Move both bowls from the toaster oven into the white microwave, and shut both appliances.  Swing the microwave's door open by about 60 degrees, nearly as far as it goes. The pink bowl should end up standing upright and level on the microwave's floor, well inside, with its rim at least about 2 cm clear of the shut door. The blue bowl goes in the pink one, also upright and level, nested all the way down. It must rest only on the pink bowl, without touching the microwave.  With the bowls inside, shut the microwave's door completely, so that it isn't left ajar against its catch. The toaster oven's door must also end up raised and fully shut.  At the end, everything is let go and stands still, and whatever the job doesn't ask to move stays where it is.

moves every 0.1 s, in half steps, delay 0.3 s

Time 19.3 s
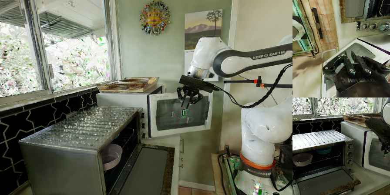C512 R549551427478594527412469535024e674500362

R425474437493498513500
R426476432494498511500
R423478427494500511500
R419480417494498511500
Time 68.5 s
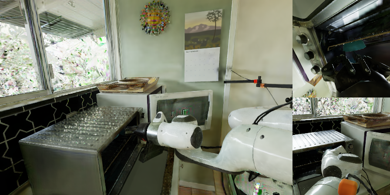C512 R468567400420516558440469426034e600539304

R501518496447510526500
R499514496447510529500
R497512497446510530500
R496510499446510530495
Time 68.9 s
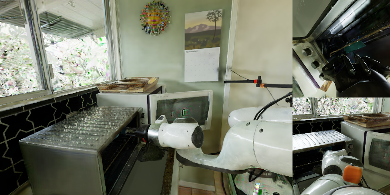C512 R469570400420520557442448437026e600534305

R494510497446510530495
R492508497446510530494
R489512494446510530500
R485512493446508530500
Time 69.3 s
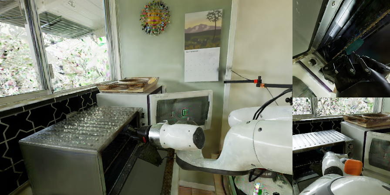C512 R470571399420521556449427454022e600531306

R482512490447508529500
R479512490446508527500
R476512487444508529500
R475512485446506527500
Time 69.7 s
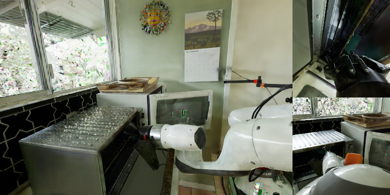C512 R470571398419521555460412474018e599528307

R475510485447506529500
R476506490459504521492
R478504491469502514492
R479500493479500507490
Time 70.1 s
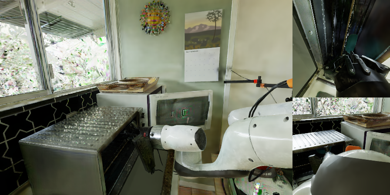C512 R469572397418521554473404496018e598525309

R480498494483500505500e489482511
R486498491483500500493e500470514
R492498489483500494500
R502500484480500483500
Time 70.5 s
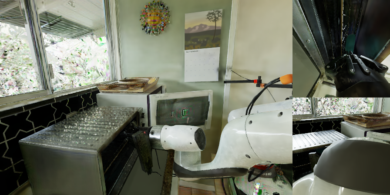C512 R469572396418521553479402507008e597522310

R512506480476500476500
R520512478471500467500
R524514476468500464500
R524518476467498460498
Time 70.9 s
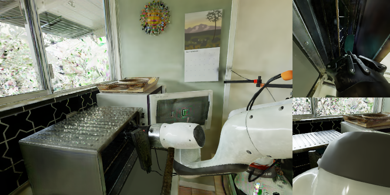C512 R468571396418524552477403510002e598519311

R523520478468498458498
R522524479467496457498
R522526479468496458498
R517526478468496458490
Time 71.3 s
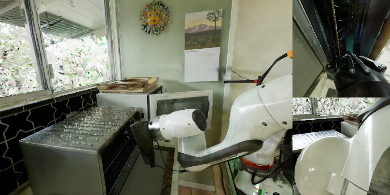C512 R472570393424540550465408520002e607505318

R513524476470496460498
R505518479476496470498
R502514482478496471500
R503512483479496470500
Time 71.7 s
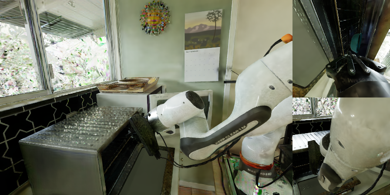C512 R476572392433559545450419531001e614492330

R502508487483496474500
R497502486485496479500
R496502490488496481500
R496502493490498484500
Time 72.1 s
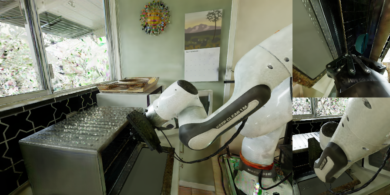C512 R479574390441571539440429538000e617486338

R494500494492498489500
R492498497494498491500
R493498498496498493500
R492498500497500494500
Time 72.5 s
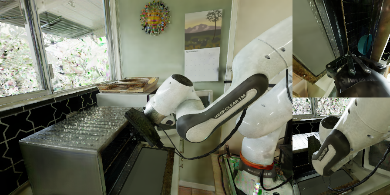C512 R480574388446576534435436540000e618483343

R492496500497500494500
R492496500
R493496501
hold
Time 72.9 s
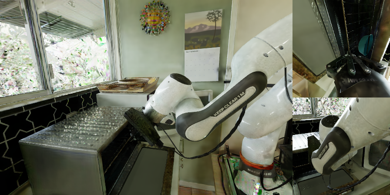C512 R480575388447578533434437541000e617482344

hold
hold
hold
hold
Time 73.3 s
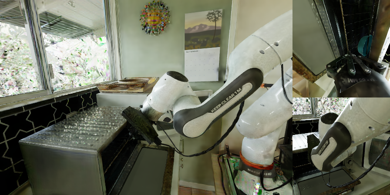C512 R478574388448579532432439541000e616481346

hold
R523490495504500501527
R543482489508498500527
R545478495521492499527
R540478506535486499518
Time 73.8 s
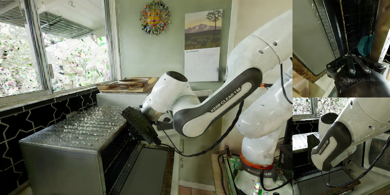C512 R478574388448579532432439542001e617481346

R532480519548482498511
R526482527555480497500
R522484529558478497505
R518482533561478497500
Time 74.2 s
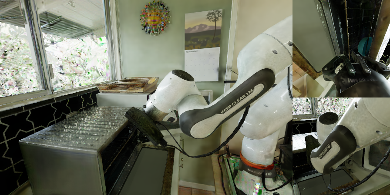C512 R482572385447578535430437534030e622483343

R514480534561476497507
R512480536561476497500
R511478534561476497506
R511478534561476497500
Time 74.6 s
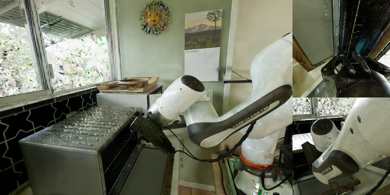C512 R484570386445570547425434511036e626489334

R511478534562476498505
R511478534562474498500
R511478534562474498505
R511476534561476497500
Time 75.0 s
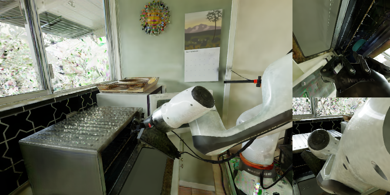C512 R485569387441558556424437486042e629498325

R511476534561476497506
R511474531564476497500
R508474531564476497506
R505474531564476497500
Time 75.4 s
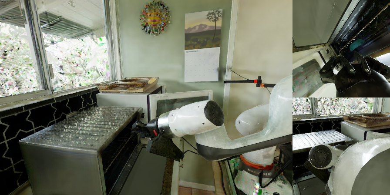C512 R486567389435544561426445461048e630508317

R488476534564476497500
R471478536561476497500
R473480535548482498500
R468484533542486498500
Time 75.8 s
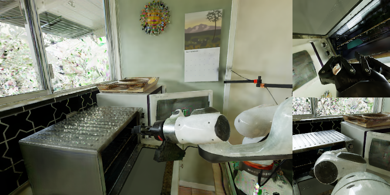C512 R487566390428530563431459440054e630522309

R468486525540488498500
R466488516535488496500
R469490514531488498500
R471490514528490498500
